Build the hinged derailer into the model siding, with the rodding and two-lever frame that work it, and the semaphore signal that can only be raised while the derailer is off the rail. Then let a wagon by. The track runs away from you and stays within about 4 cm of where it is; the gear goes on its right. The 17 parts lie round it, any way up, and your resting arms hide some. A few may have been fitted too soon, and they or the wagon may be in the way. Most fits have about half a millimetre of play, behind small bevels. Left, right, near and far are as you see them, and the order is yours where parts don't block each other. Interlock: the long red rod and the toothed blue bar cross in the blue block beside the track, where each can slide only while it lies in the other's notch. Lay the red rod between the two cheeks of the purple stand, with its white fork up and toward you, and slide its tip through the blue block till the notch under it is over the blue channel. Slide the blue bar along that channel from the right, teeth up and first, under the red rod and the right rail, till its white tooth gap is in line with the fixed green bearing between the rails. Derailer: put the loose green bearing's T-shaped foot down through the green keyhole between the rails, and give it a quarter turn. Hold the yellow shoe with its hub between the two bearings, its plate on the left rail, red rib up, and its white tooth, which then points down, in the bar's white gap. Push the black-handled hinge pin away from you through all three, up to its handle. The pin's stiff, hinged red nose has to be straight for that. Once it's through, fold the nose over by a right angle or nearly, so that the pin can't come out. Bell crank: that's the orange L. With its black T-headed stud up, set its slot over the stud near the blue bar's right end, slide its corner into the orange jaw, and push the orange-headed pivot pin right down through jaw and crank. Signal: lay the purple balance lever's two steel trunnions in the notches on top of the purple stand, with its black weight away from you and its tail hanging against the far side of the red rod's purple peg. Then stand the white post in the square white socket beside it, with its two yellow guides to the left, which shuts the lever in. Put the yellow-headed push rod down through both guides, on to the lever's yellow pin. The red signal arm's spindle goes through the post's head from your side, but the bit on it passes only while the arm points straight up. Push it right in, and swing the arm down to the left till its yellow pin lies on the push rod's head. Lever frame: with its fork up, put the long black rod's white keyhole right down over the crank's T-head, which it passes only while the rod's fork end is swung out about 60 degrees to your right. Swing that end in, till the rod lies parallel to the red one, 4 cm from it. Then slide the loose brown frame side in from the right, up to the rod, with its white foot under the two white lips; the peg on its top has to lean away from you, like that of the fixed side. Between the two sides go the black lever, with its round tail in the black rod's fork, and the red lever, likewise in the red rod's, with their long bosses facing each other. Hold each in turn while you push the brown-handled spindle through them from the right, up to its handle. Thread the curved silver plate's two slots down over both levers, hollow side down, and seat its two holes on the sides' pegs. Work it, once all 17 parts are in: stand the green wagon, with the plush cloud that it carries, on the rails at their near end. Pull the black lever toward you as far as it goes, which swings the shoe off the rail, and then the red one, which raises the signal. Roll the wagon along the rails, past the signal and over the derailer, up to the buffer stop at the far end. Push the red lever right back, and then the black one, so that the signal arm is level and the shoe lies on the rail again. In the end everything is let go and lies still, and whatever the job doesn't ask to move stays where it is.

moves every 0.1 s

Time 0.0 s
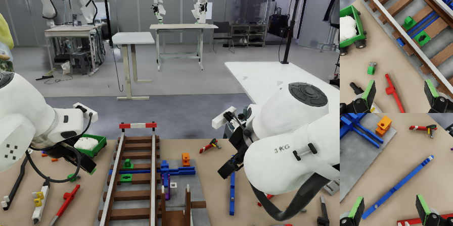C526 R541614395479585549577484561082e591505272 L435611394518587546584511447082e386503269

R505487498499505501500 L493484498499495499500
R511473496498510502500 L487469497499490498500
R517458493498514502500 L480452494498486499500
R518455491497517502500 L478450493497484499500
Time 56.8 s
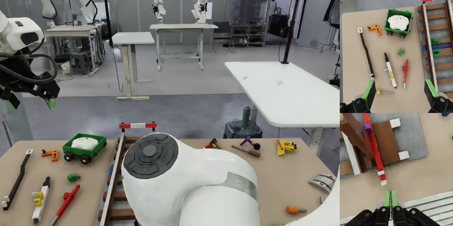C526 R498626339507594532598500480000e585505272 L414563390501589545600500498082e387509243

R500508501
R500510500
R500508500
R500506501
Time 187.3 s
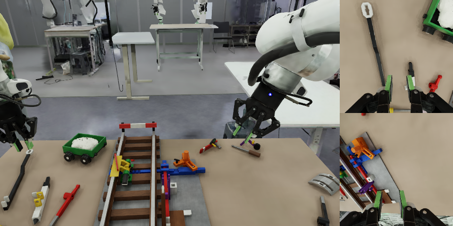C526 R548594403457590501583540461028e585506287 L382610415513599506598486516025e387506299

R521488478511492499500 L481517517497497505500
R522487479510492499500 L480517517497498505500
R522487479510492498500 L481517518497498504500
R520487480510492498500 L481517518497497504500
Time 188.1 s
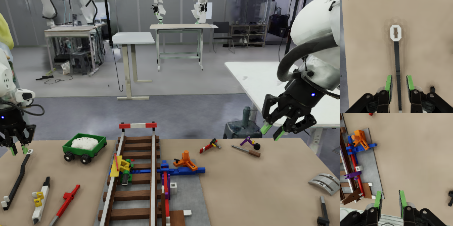C526 R563584391460590516590542488028e576507264 L369622426501600500597499523025e396514317

R507495489504497499500 L494507507
R505498493503497499500 L498501503
R506498495503497499500
R507497494502498499500
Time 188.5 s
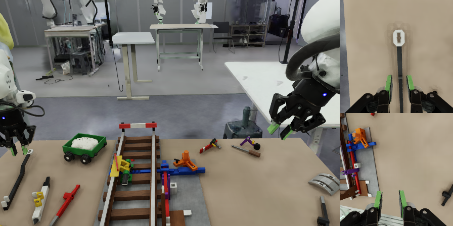C526 R566582389460590519591541494028e575508259 L367623428501600499597499523025e397516320

R504498493502498499500
R505499494
R506499494502498500500
R505498494503498499500
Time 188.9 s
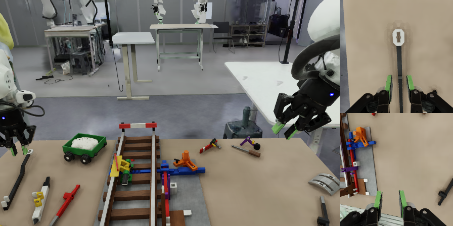C526 R568581387460590520591541497028e575508256 L368623427501600499597499523025e397516320

R503499495
R500501497
R499502499
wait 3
L500509500501500501500
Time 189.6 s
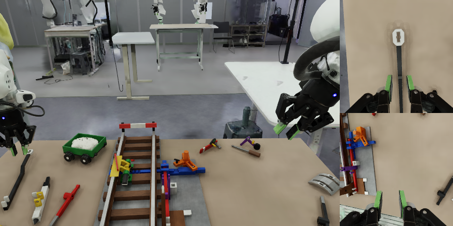C526 R568581386461590521591540498028e574509254 L368623427501600499597499523025e397516320

L501516500501501502500
L501517501
L500513502
L499509502
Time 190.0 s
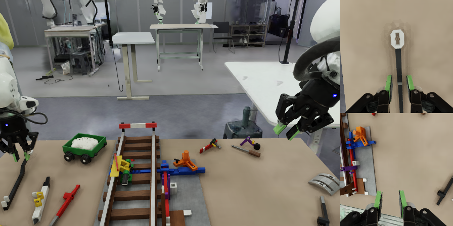C526 R568581386461590521591540498028e574509254 L368629427499600499597501522025e398517321

L499509501
L500509501
L500506502
L500506502
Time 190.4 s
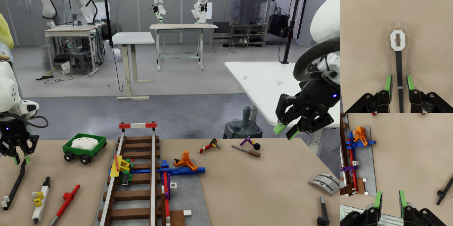C526 R568581386461590521591540498028e574509254 L368632427499600499597501522025e398518322

L500507502
L500507501
L500504501
hold
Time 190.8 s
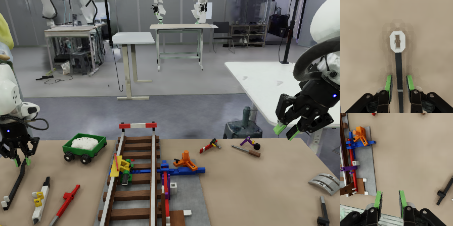C526 R568581386461590521591540498028e574509254 L368634427499600499597501522025e398518323

L500500502500500500475
L500500501500500500475
L500501501500500500477
L500501500500500500486
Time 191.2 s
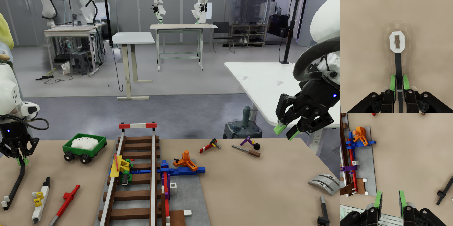C526 R568581386461590521591540498028e574509254 L368633427499600500597501522010e398518323

L500501500500500500490
L500501500500500500490
L500501500500500500490
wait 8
L501488500
L503474500
L514466499500497500490
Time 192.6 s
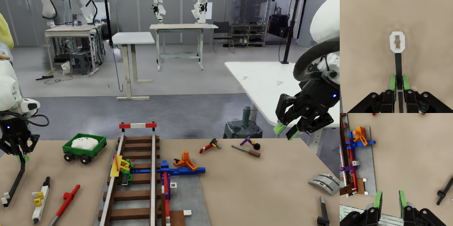C526 R568581386461590521591540498028e574509254 L370628428500600500597500523010e398517321

L523469496500495500490
L530479496500495501490
L530483497499495501490
L529483496499494500490
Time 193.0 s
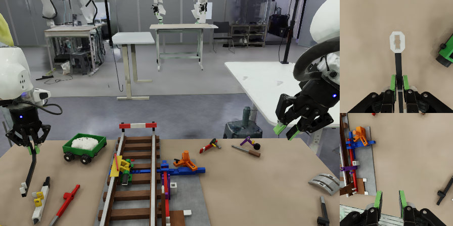C526 R568581386461590521591540498028e574509254 L382620427500600500595500530010e399514315

L529484496500494500490
L532488496500494500490
L533490496500494501490
L532491497500494501490
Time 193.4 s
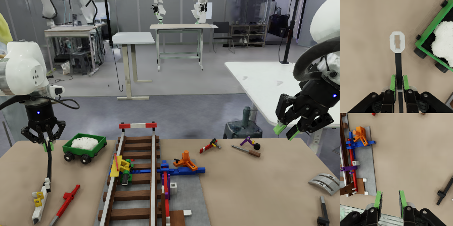C526 R568581386461590521591540498028e574509254 L396617426500600500592500539010e400512312

L532490497500494500490
L531490496500494500490
L531490497499494501490
L532490497500494501490
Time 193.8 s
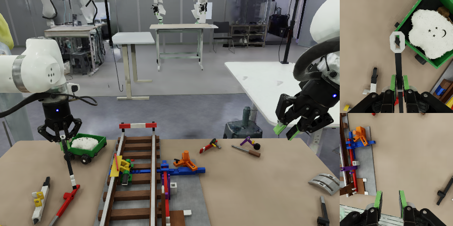C526 R568581386461590521591540498028e574509254 L411615424500600500589500547010e402512311

L532489498500494500490
L531490497500494500490
L532490497500494500490
L533490497500494501490
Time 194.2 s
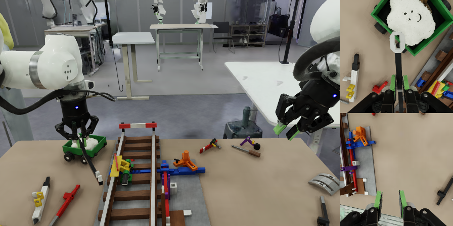C526 R568581386461590521591540498028e574509254 L425612423500600500584500554010e405512310

L531490498500494501490
L531490498499494501490
L532490498500494500490
L533490498500494500490
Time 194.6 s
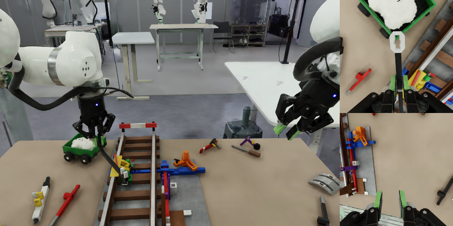C526 R568581386461590521591540498028e574509254 L440610422500600500579500561010e409513310

L532490498500494500490
L531490498499494500490
L532491499500494500490
L533492499500494501490
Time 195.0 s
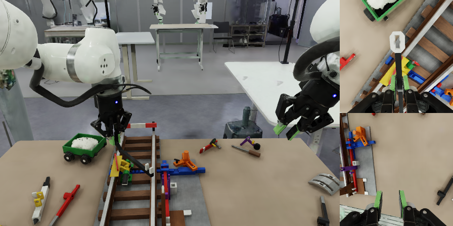C526 R568581386461590521591540498028e574509254 L454608421500600500574500568010e414515311

L533493498500494501490
L533494498500494500490
L532495498500494500490
L532498498500494500490
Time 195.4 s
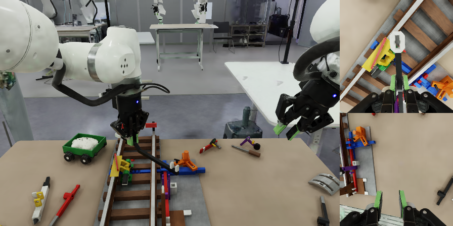C526 R568581386461590521591540498028e574509254 L468608420500600500568500574010e419519313

L532500499500494500490
L532502499500494500490
L531502499500494500490
L532502499500494501490
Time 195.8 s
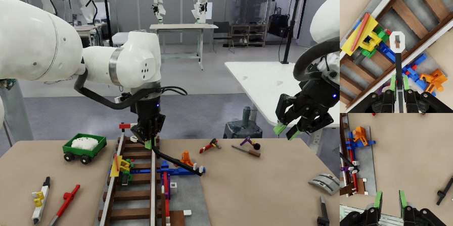C526 R568581386461590521591540498028e574509254 L483611419500600500561500579010e426523315

L532503498500494501490
L533502499499494500490
L532502499500494500490
L531501500500494500490
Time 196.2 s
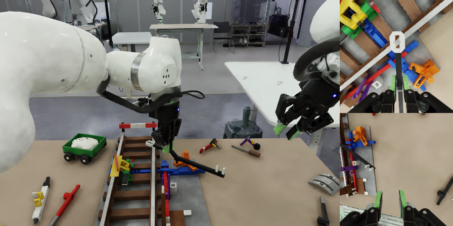C526 R568581386461590521591540498028e574509254 L497614418500600500554500584010e432530318

L533502498500494500490
L533502498500494500490
L531502500500494500490
L518498500500496500490
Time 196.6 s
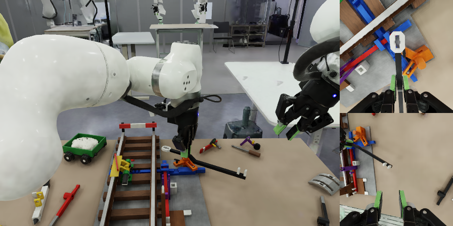C526 R568581386461590521591540498028e574509254 L510618417500600500548500588010e438539321

L514498501500497500490
L514498500500496500490
L519500499500496500490
L513500500
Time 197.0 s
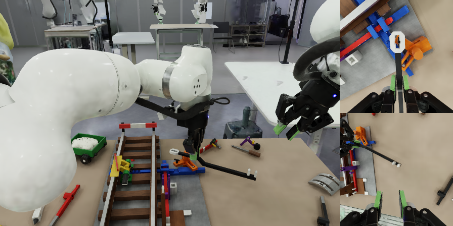C526 R568581386461590521591540498028e574509254 L517620416500600500544500590010e441544322

L504500502
L500501502
L501504501
L502503501
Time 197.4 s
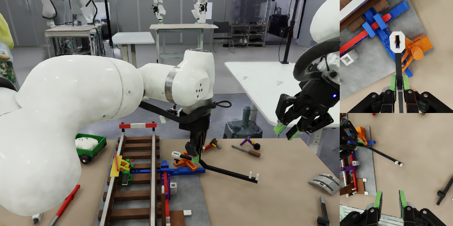C526 R568581386461590521591540498028e574509254 L518623416500600499544500590010e442546323

L501501501500499500490
L501501501
L501502502
L501500502
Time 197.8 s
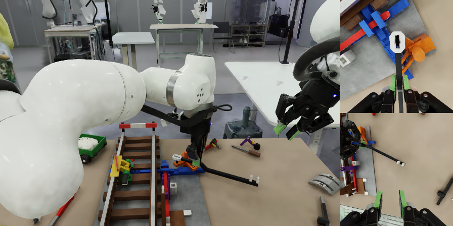C526 R568581386461590521591540498028e574509254 L519626416500600499543501590010e443548324

L500496502
L499494501
L499494501
L499495501
L499494501
L499494501
L499494501
L499494501
L499494501
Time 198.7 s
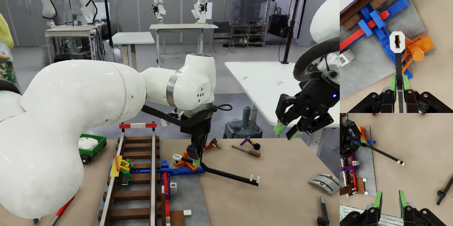C526 R568581386461590521591540498028e574509254 L519625416500600499543500590010e443548324

L498496501
hold
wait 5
L500502499
L500504498
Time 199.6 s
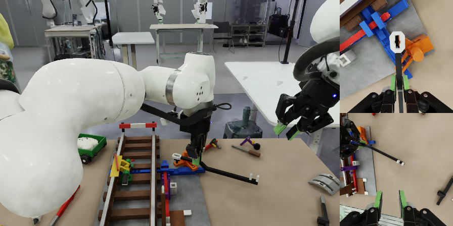C526 R568581386461590521591540498028e574509254 L519625416500600499543501590010e443547324

L500506499
L501505500
L500505500
L501505500
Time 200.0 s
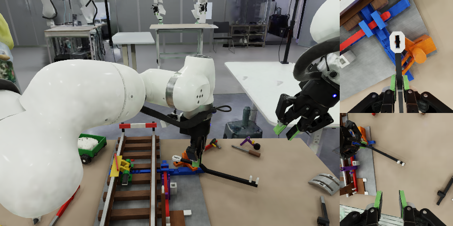C526 R568581386461590521591540498028e574509254 L519627416500600499543501590010e443547324

L501506500
L501505500
L500507501
L500507501
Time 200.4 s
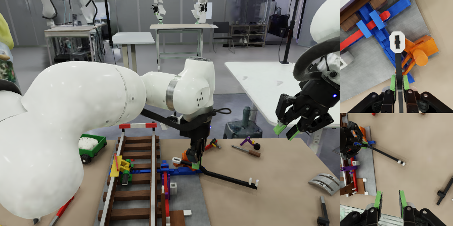C526 R568581386461590521591540498028e574509254 L519629416500600499543501590010e443548324

L501505501
L501502500
hold
hold
L499500498500505499490
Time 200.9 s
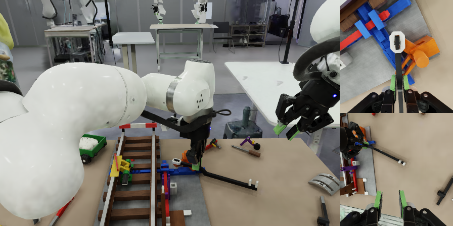C526 R568581386461590521591540498028e574509254 L519629416500600499544501590010e443547323

L497500495500510498490
L494500492500514499490
L493500491500516499490
L493501490500517500490
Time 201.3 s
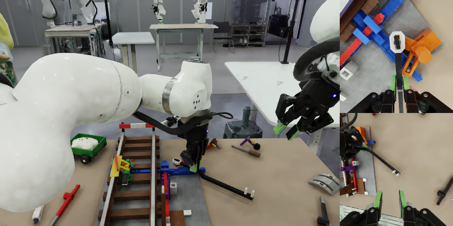C526 R568581386461590521591540498028e574509254 L517629413501600499562501578010e441543321

L492501492500517500490
L492501492500517500490
L492501493500517500490
L490501493500517499490
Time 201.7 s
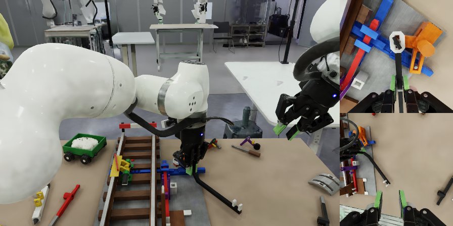C526 R568581386461590521591540498028e574509254 L513629409500600498580501560010e439538320

L490500493500517499490
L490500494500517499490
L490501495500517500490
L489501496500517500490
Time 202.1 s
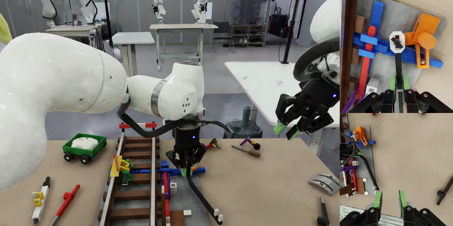C526 R568581386461590521591540498028e574509254 L509629407500600498593501537010e436534318

L490501497500516500490
L493500498500509500490
L494501499500507500490
L494501499500510500490
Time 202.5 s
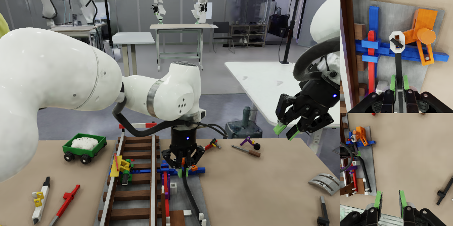C526 R568581386461590521591540498028e574509254 L506629406499600498598501521010e434532318

L492500498500511499490
L495500499500507499490
L495501499501506500490
L494501499501509500490
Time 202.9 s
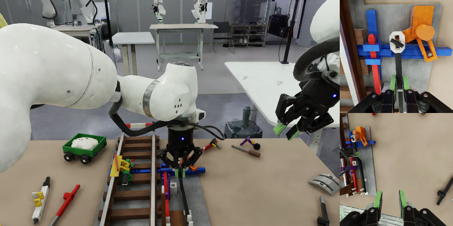C526 R568581386461590521591540498028e574509254 L504629406499600498600501509010e432530317

L495501499500506500490
L498500500
hold
hold
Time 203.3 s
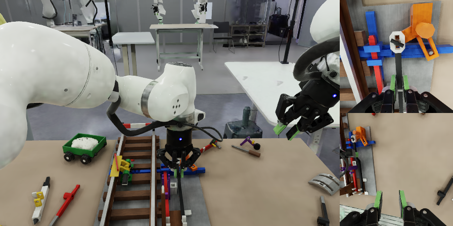C526 R568581386461590521591540498028e574509254 L503629406499600498600501505010e432529317

hold
hold
hold
L500501501
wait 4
L500500499501501500514
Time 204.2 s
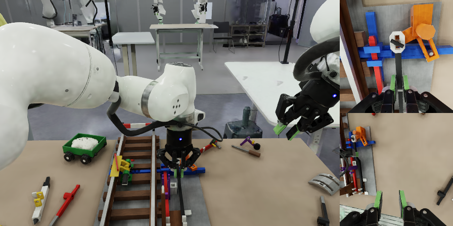C526 R568581386461590521591540498028e574509254 L503630406499600498600501505010e432530317

L500500499501501500512
L500500500500500500512
L499501500500500500505
L499492500
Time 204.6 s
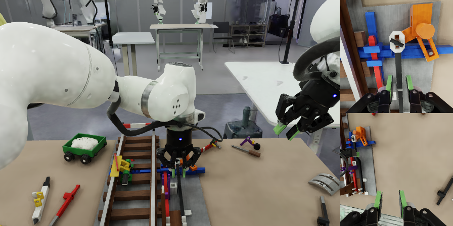C526 R568581386461590521591540498028e574509254 L503629406499600498600501505022e432529317

L500483500
L499477500
L498478500
L499490500
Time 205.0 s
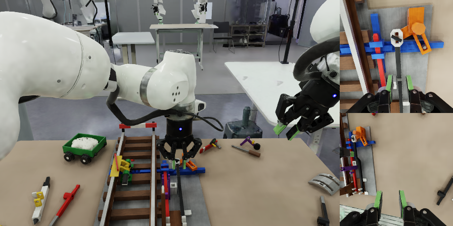C526 R568581386461590521591540498028e574509254 L503621406500600498600500505022e430528316

L499498500
L499502500
hold
hold
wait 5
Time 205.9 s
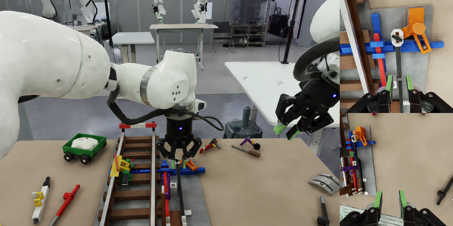C526 R568581386461590521591540498028e574509254 L503621406499600498600501505022e429527316

R508503497497503499500 L487494497501500498500
R516507494495506498500 L475489495502500497500
R525510490493509496500 L465485493502500495500
R527511488492511495500 L467486493502500495500
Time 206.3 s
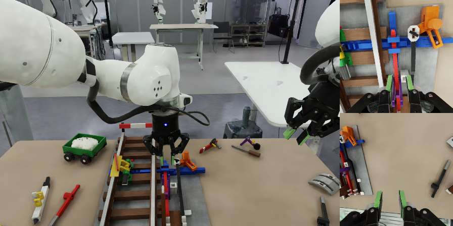C526 R575584383466592518592536485028e573509255 L493616404504600501600496505022e422519311

R527511487492512495500 L470489494502500496500
R526511488492512495500 L471489494502501496500
R527512488493512494500 L469487494502501496500
R527512488493512494500 L468487494502500496500
